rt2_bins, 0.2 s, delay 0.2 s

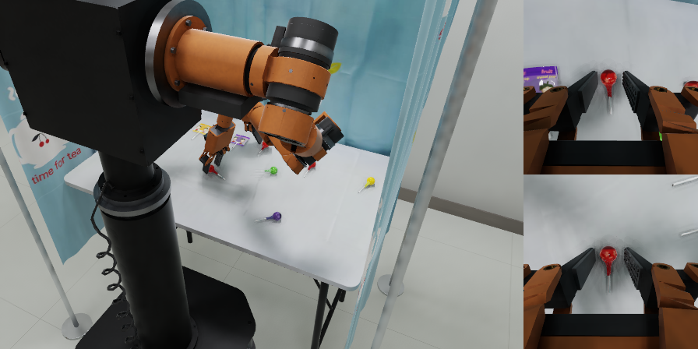R 418 64 25, 10 32 -94, 96 -27 1, 43. L 624 -34 30, 28 -26 -92, -9 -97 24, 37. Camera -544 -562 902, 71 33 -63, 43 -90 1

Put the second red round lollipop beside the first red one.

0 127 129 127 128 128 128 213 128 128 128 128 128 128 122
